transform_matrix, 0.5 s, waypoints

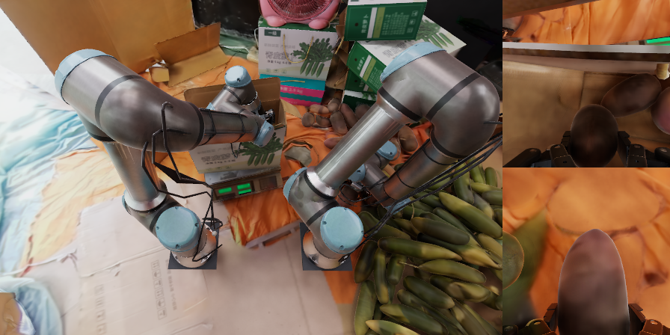R 257 -396 31, -15 14 -98, 66 75 1, 76. L 447 -13 249, 5 -27 -96, -18 95 -27, 54. Camera -198 5 1128, 47 3 -88, 1 -100 -2
right matrix: -0.732 0.665 -0.149 0.257 0.649 0.747 0.144 -0.396 0.207 0.009 -0.978 0.031; gripper: 0.076
left matrix: -0.983 -0.177 0.048 0.447 -0.183 0.946 -0.269 -0.013 0.002 -0.273 -0.962 0.249; gripper: 0.054

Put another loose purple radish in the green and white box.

right matrix: -0.726 0.670 -0.156 0.259 0.654 0.742 0.148 -0.395 0.215 0.006 -0.977 0.086; gripper: 0.031
left matrix: -0.983 -0.178 0.051 0.446 -0.185 0.945 -0.269 -0.012 0.000 -0.274 -0.962 0.277; gripper: 0.070
